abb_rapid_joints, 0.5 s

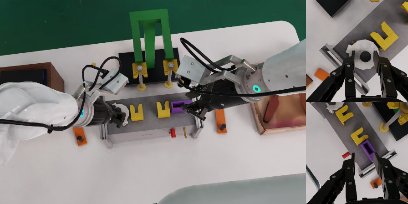R joints 115 -60 -70 70 -90 -81 69, 505 -81 269, 21 37 -91, 87 -49 0, 33. L joints -113 62 93 -73 96 61 -95, 524 108 169, 27 -25 -93, -65 -76 1, 33. Camera 253 27 980, 34 -3 -94, -8 -100 0
T_ROB_R: MoveAbsJ [115.0,-60.3,-69.9,70.2,-90.3,-80.8,68.5], vmax, fine, tool0;
T_ROB_R: g_MoveTo 33.2;
T_ROB_L: MoveAbsJ [-113.2,62.3,92.7,-72.6,96.0,61.4,-95.2], vmax, fine, tool0;
T_ROB_L: g_MoveTo 33.3;

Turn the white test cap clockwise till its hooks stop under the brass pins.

T_ROB_R: g_MoveTo 34.3;
T_ROB_L: MoveAbsJ [-114.3,64.7,93.4,-71.5,96.7,63.2,-97.8], vmax, fine, tool0;
T_ROB_L: g_MoveTo 0.0;
